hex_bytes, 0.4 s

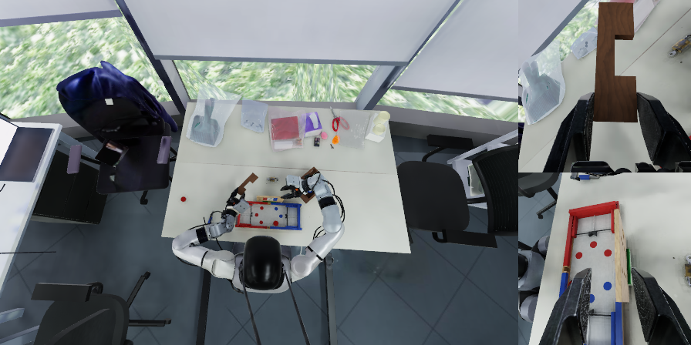R 119 955 228, -78 61 -15, 2 26 97, 33. L -75 987 243, 31 28 91, 70 58 -42, 36. Camera 1122, 1 95 32, 100 -1 0

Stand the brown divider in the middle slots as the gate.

91C77A8D18804BA70F9B0950808731813A76A81FFF
